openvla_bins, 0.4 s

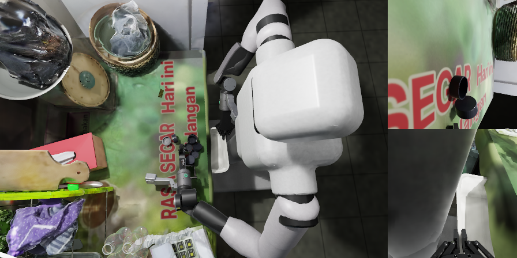R 147 43 1100, -1 95 30, -98 6 -21, 3. L -55 77 1034, -8 -72 69, -5 -69 -72, 0. Camera 1041, 0 -21 -98

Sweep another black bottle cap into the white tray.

128 128 128 128 128 128 0 168 126 128 127 130 140 0
